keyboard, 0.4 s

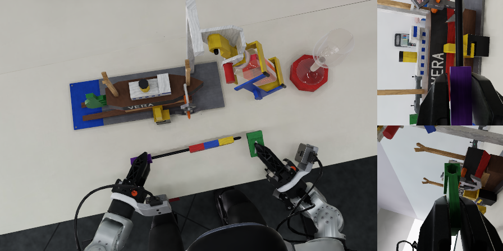R 149 739 99, -67 -21 71, -2 96 27, 7. L -93 741 73, 35 28 89, 12 93 -34, 15. Camera 844, 0 98 19, 100 0 0

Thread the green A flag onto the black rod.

R> a8 s1 l1 x7 L> x15
